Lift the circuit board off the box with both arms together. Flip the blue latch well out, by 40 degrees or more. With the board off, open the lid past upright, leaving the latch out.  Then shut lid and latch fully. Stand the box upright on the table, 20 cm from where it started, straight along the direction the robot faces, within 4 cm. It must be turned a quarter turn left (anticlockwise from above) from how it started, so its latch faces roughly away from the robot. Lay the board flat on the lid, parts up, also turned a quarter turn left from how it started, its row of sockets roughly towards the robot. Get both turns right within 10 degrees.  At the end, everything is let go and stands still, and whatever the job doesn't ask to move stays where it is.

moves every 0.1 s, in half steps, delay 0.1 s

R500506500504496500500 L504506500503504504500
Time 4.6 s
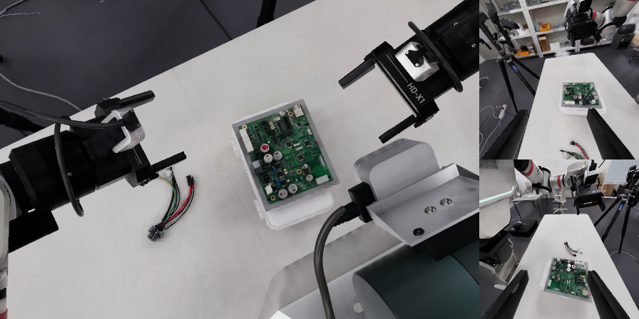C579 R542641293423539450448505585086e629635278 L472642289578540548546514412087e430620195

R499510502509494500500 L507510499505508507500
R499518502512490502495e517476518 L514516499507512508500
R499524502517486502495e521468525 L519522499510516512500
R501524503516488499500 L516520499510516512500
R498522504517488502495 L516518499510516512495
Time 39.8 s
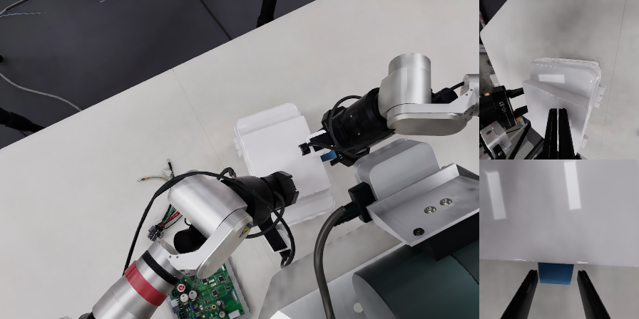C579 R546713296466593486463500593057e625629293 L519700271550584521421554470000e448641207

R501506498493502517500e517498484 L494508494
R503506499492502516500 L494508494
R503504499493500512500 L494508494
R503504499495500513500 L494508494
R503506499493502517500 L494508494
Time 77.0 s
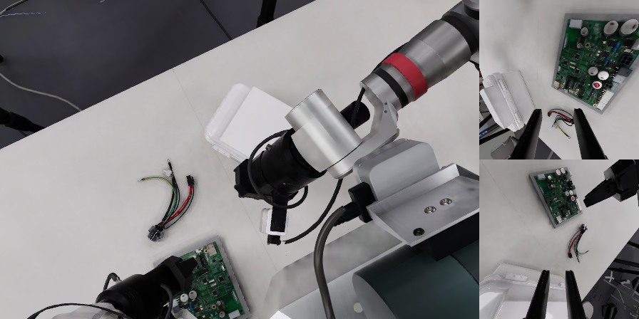C579 R501694268456586475411456506021e581619315 L470709232544585530432553450045e430605174

R492504473504492502508 L490506485499504502507
R492506473503492504508 L489506483499504502507
R490508472503494504500e491524484 L487506482500506500500
R491508470504494502500e489524483 L487508482498506499500
R489506469503492504500 L487508482497504501500
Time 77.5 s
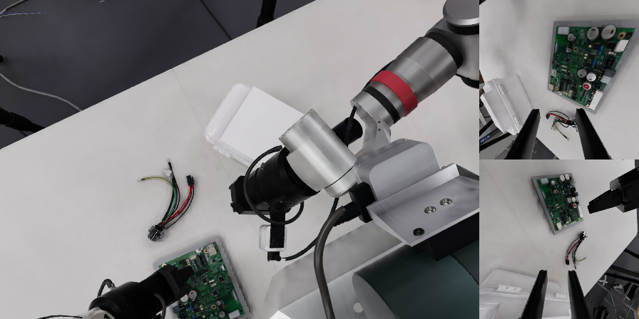C579 R499696261455586476411454498028e577623312 L467710228546585527429553453052e430604174

R489506474503492504500 L488506485500504500500
R492508473504492502500 L490506485500504500500
R493504478504494502500 L492506489
R495508479502496501500 L494506490500504500500
R495514475502494501500 L495506488
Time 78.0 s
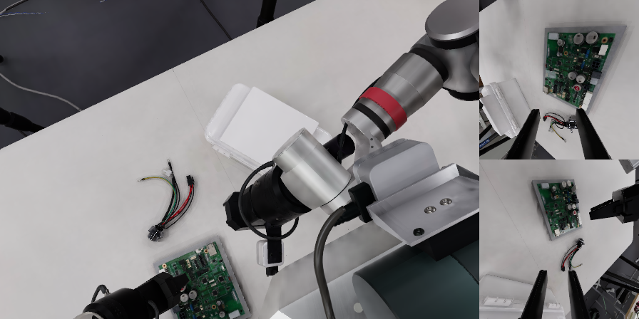C579 R497697255455586476413451491028e573626309 L465712224547585525427553456052e430604172

R494516472504494502500 L495508488500502500500
R493516474503494504500 L495508488
R494516472501494503500 L494506490500504500500
R494516472504494502500 L494506490
R494516472504494502500 L494508490500502500500
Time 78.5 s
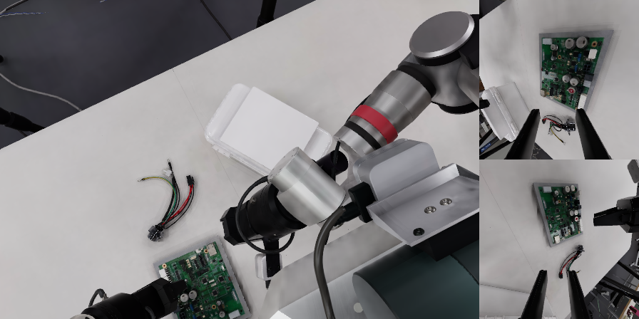C579 R495701249454585476415450485028e570630305 L464713222548585523426553459052e431605172

R497512480502494501500 L496506491
R497512480501494503506 L495506493498502499507
R494516477501496503506e497520480 L496506491500504500507
R496518473502496501500 L495506493
R498518474502494501500 L496506491500502500500
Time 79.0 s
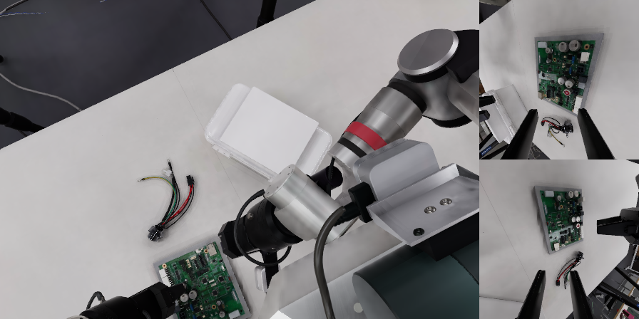C579 R494705244454585476417449480034e568634301 L463714219548585522425553461058e432606171

R498518474504494502500 L496508491
R498518474503494504500 L496508491500502500500
R496518473 L496506491
R497514480502496501500 L495506493498502499500
R500514479 L498506492
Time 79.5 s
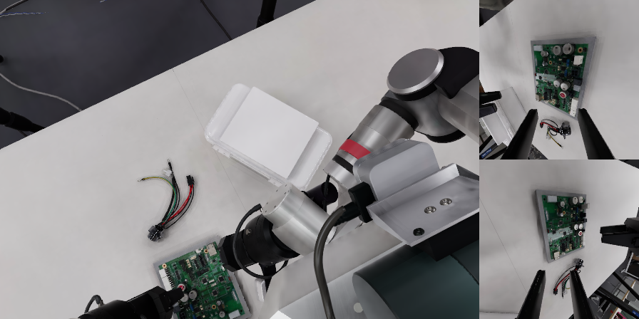C579 R493709238453585476419448474034e566637297 L462716217549585520424553462058e432607170

R501518480502496501500 L498506495
R502518479 L498506495500502500500
R501514480 L499504493
R501514480499498502500e510518481 L498504495
R502514483e511518479 L498504495
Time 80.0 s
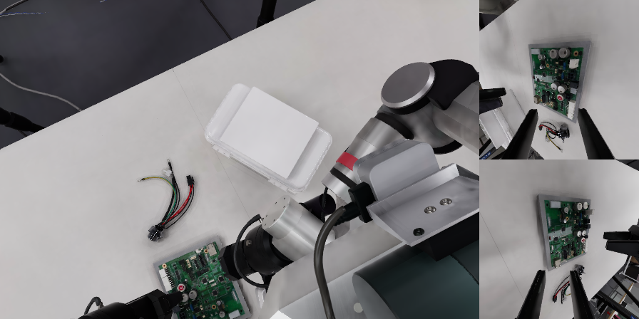C579 R494714234453585477420448471034e566640293 L461717216549585520424553463058e433608170

R500510487499498502500 L498504495
R498508487 L500504496500502500500
R499508486 L500504496
R500508487 L499504497
R499506488500498500500 L499504497
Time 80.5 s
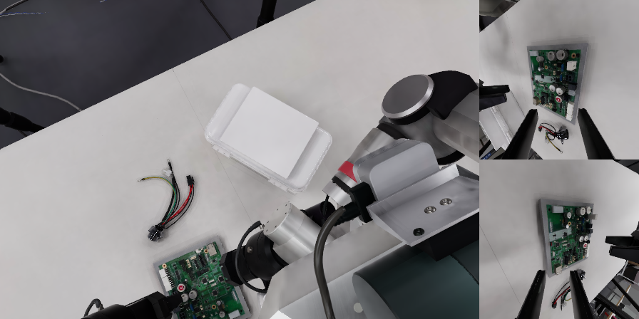C579 R494717232453585476421447470034e567642290 L461718215550585519423553464058e433608170

R501506489e508512484 L499502497
R501506489e513514484 L499502497
R501506494 L499502497
R498504495 L499502497
R498502492 L499502497
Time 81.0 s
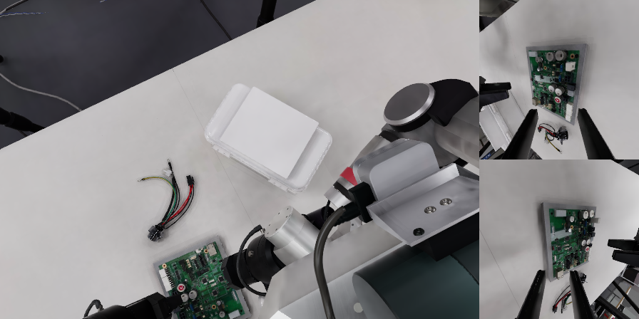C579 R495718231453585476421448469034e568644287 L461718214550585519423553464058e433608170

R498502490 L500502496
R499504493
R501504494499498502500 L501502498
R502504492 L500502500500502500500
R502506492e509510487 L499502497
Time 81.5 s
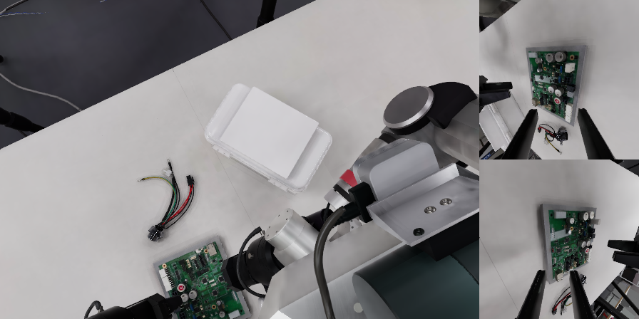C579 R495719230452585476421447468034e569645286 L461718214550585519423553464058e433608169

R501506494e510510485
R498502495 L501502498
R498502495
R498502492 L499502497
R498500495
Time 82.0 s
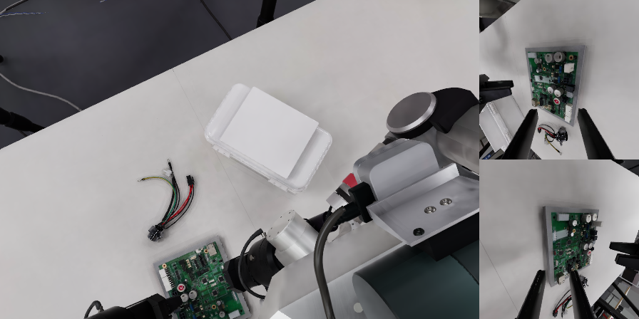C579 R495721229453585476421447468034e570646285 L461718214550585519423553464058e434609169

R498500495
R497500496
R499498497
R498498495
R497498496
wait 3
R496508498 L500508500
R495516497 L501516503
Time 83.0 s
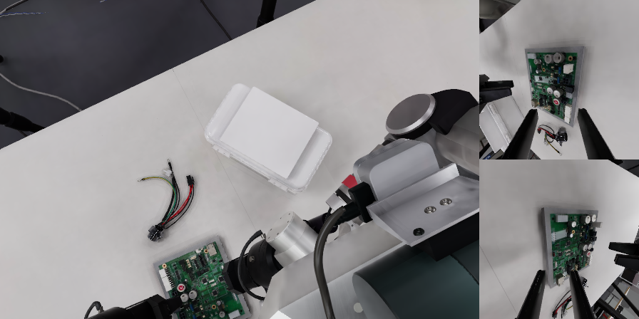C579 R495721228452584476422447469034e569646283 L461719213550585519423553464058e434610170

R495524497503498499500 L500522504
R493528496 L501526503
R493528496 L501526503
R496522495 L500522504
R496522495 L500522504
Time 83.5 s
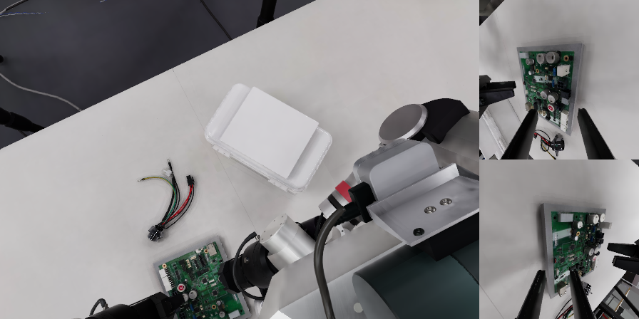C579 R493727228453585476422447467034e567647280 L461725214550585519423553464058e436615170

R494526494e501510476 L503524504
R497522496e504510480 L504520502
R493512496 L507512504
R487508495 L512508507
R481500492 L517502511
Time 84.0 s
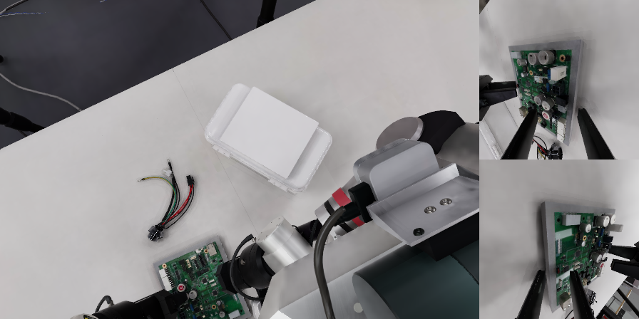C579 R491732226453585476421447467034e566649276 L463730214550585518423553464058e438619172

R480492491 L520494513
R477488492 L525488513
R472482490 L530484516
R475482491 L531486514
R476472490497498505500 L533478515503500495500
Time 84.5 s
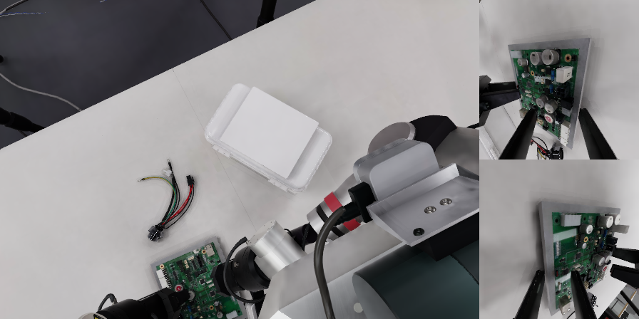C579 R489732226455587477420450467037e563648274 L463729215546587518421550463062e436617172

R473460488496498507500 L535468514504500493500
R472442485495498509500e503500506 L535456512504500493500
R472430485495498509509e506498510 L534446513502500492500
R473438483495500509500 L534454513502502492500
R473450486495500509500 L534466513504500493514
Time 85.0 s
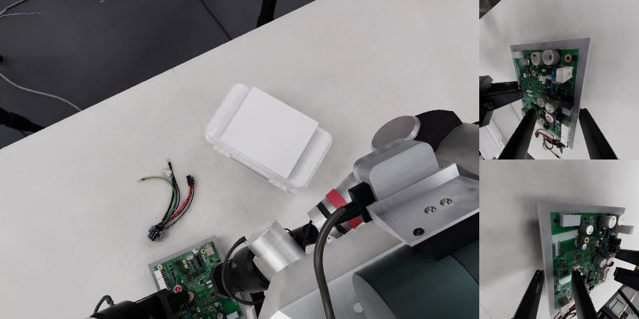C579 R489725226457587478419452466041e564648276 L463720215546587517421549463062e433610171

R473462488495498509500 L531478514504500493500
R473470488495498509500 L527488512504500493491
R475476487496498507500 L526492511504500493484
R475476487495498509500 L528492510502500492489
R477476488497500510500 L534492513502500492500
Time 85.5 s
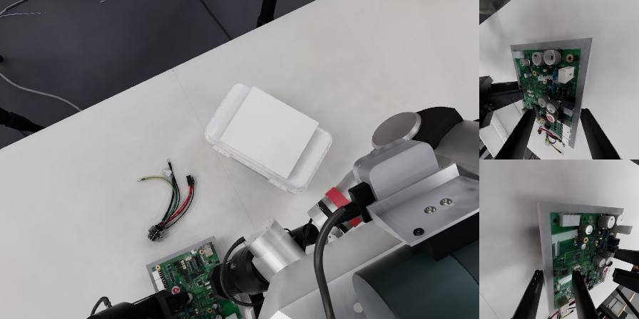C579 R489723226457587477419451466041e564647277 L463718215546587518421549463066e433608171

R477478488497500510500 L532492512502500492500
R477478483496498507500 L533492511502500492500
R478478486496498507500 L533492511502500492506
R476476485495498509500 L532492512504500493500
R475476487495498509500 L532492512504500493500
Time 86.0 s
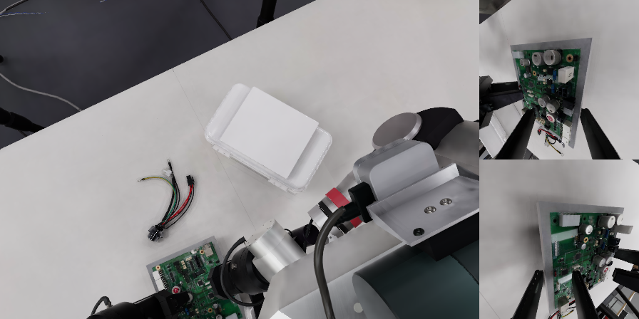C579 R489723226456587478419451467041e564648277 L463719215546587518421549463066e432608171

R475476487495498509500 L532492512502500492500
R475476487495498509500 L532492512502500492500
R475476487495498509500 L532492512505500491500
R475476487495498509500 L530492511505500491500
R475476487495498509500 L530492511502498492500
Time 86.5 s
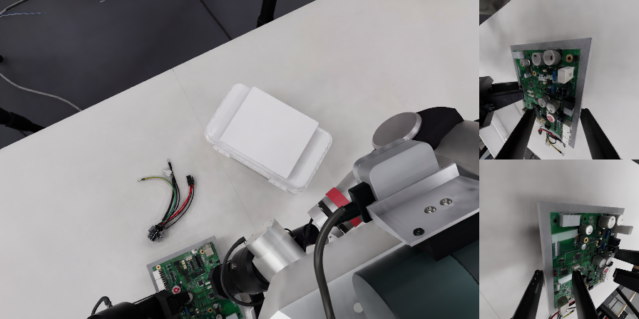C579 R489723226457587478419451466041e564648277 L463718215546587518421549464066e433608171

R475476487497498510500 L530492511502500492500
R475476487497500510500 L530492511502500492500
R476476485495500509500 L530492511502500492500
R476476485495498509500 L530494511502500492500
R476476485495498509500 L530494511502500492500
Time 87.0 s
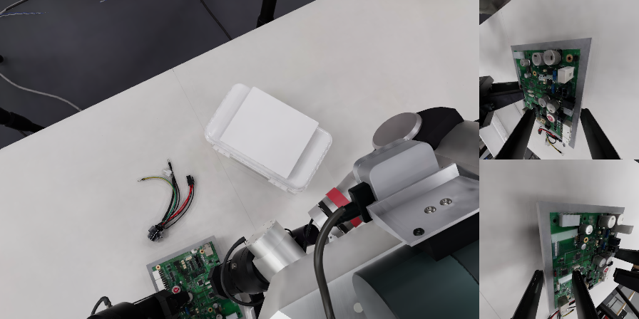C579 R489723226456587478419451466041e564648277 L463718215546587518421549463066e433608171

R476476485495498509500 L530494511502500492500
R476476485495498509500 L530492511502500492500
R475464491495498509500 L529482518502500492500
R471452498495498509500 L528470524502500492500
R466428514495500509500 L522444539504500493500
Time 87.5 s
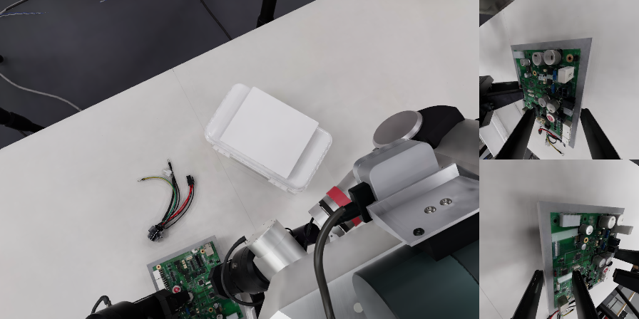C579 R489721227457587478419451466041e564646280 L463716216546587518422550463066e431605172

R463408523495500509500 L519424551504500493500
R461400531497498510500 L517416557506502494500
R463398532497498510500 L520414556504502493500
R465400536497498510500 L523416560504500493500
R467404541496498512500 L524418565504500493500
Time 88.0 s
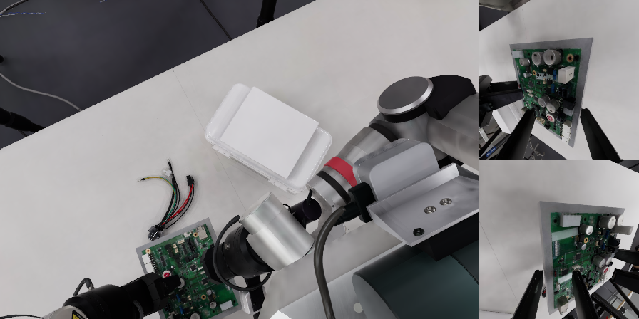C579 R486703238458588478419452467041e564641290 L461698227546587518421549462066e426594176

R472428531496498512500 L531442553504500493500
R477450517497496510500 L537466542506500494500
R483460511497496510500 L540474535505500491500
R481460515496496512500 L539474537505500491500
R481460515496496512500 L539476537505498491500
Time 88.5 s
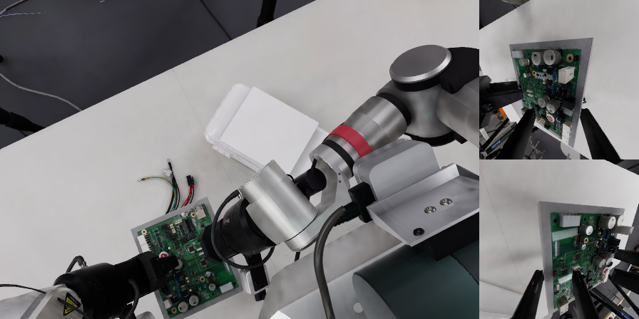C579 R487695246458588477419452465042e565635298 L462691235546587518422549461066e424590179

R479462509496498512500 L537478533506500492500
R482466509496496512500 L540482532506500494500
R485470512496496512500 L544484537504498493500
R486470513497496510500 L546484538505498491500
R487470511497494510500 L547486536506498492500
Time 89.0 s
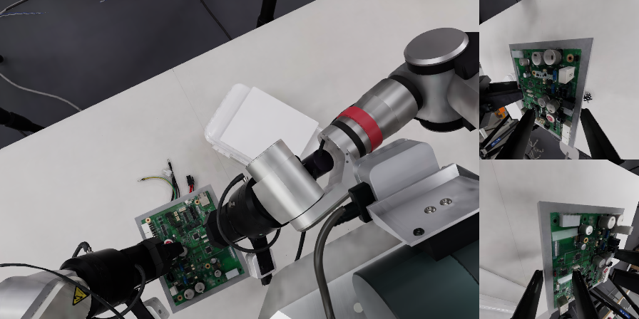C579 R490694252459588476420452464042e569632303 L465689241545587519423549459066e424592181

R487470511496494512500 L547486536506498492500
R487470511496494512500 L546484538506498492500
R482472504496496512500 L540484530506498492500
R482472504496496512500 L540484530506498492500
R486472509494494511500 L545486535505496491500
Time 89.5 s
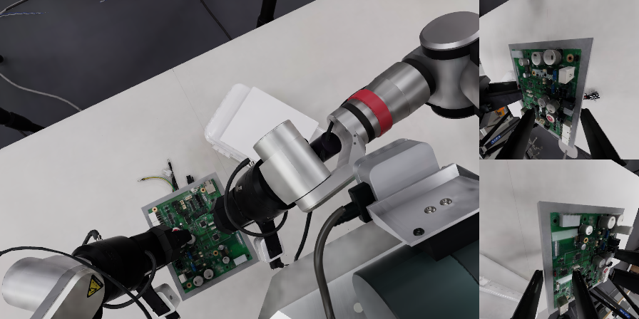C579 R493693258459588475421452461042e573629307 L468689246544587520424548457066e424597183

R487472511494494511500 L546484538506496492500
R485472510496494512500 L546484538506498492500
R487472511496494512500 L546484538506498492500
R487472511496494512500 L545484539506496492500
R483472502496494512500 L540484530506498492500
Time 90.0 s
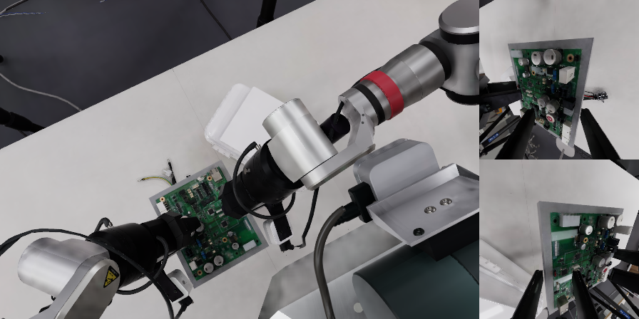C579 R496693265460588473423452458042e577626310 L472689252543588522426548453066e425602185

R483472502496494512500 L540484530508498493500
R485472508494492511500 L542484536508496493500
R485474510494492511500 L545482539507496490500
R485474510496494512500e511494506 L545480539507496490500
R485474510497494510500e511494506 L544482541508496493500
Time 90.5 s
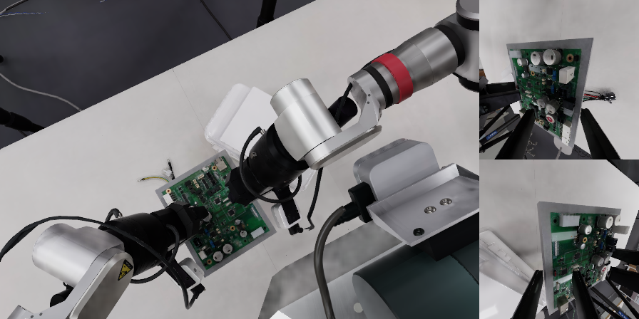C579 R499693271461587471425452454042e581622313 L476689256542588523428548450066e426607187

R488476510495494509500 L546482542508496493500
R484478501495494509500 L543480534509498491500
R484476501494494511500 L540478535509498491500
R486476504494492511500 L543478539509496491500
R486476509495492509500 L546478542509496491500
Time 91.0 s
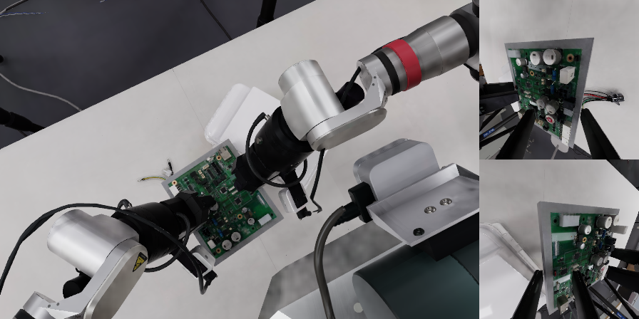C579 R502693276463587469428452451042e584620315 L479690261541588525431548446066e427613190

R486476509495492509500 L546478542509496491500
R486476509495494509500 L545478544511496492500
R487476507495494509500 L543478543511494492500
R483476498494494511500 L538478536509498491500
R483478498494494511500 L539478537508498493500
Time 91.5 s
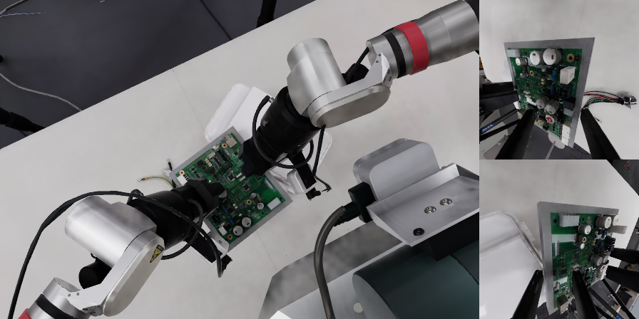C579 R505692283465587467430452447042e587617316 L483690266539588528433548443066e429618193

R485478503495492509500 L541478542508494493500
R486478504495492509500 L543476543511494492500
R488478505495492509500 L542476545511494492500
R488478505494492508500 L545476544511496492500
R488478505494492508500 L544476546511496492500
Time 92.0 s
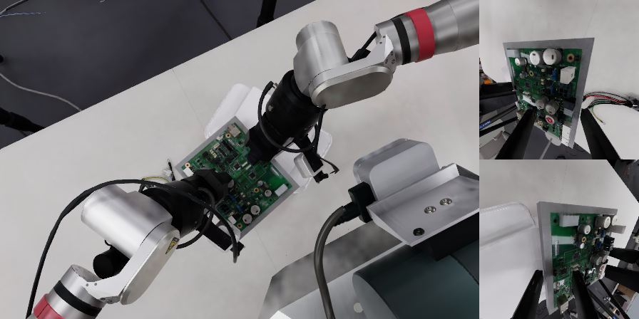C579 R508692289466587464434451443042e589615317 L487690271537588530437547438066e432623197

R485478494494494506500 L537476538509496491500
R485480494494494506500 L537478538509496491500
R487480500494492508500 L540478544511494492500
R489480503494492508500 L543476548511494492500
R488482501494490508500 L542476545511494492500
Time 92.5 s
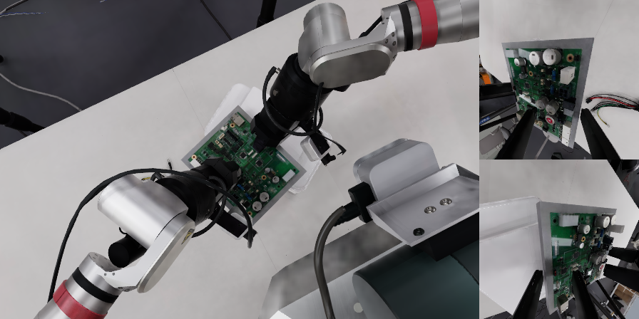C579 R510692296468587463438451439042e590614318 L491690276535588532441547434067e435628201

R489482499494490506500 L542476545511494492500
R492482498493492505500 L541476547511494492500
R487482491493494505500 L536474539511498492500
R485484490493494505500 L534474538511498492500
R489484494492490507500 L537476545511494492500
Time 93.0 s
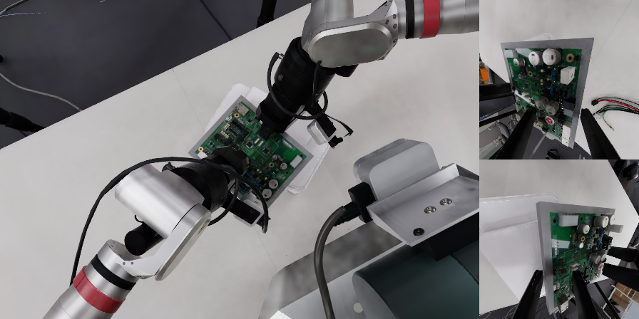C579 R513692301471587461441451435042e591613318 L495691281533588534445547431067e439633205

R490486497492490507500 L540476548510492494500
R490486497493490505500 L541476547510492494500
R491488495493490505500 L541474547513494493500
R489488494493490505500 L538474547513494493500
R489488494491488504500 L537476546510494494500
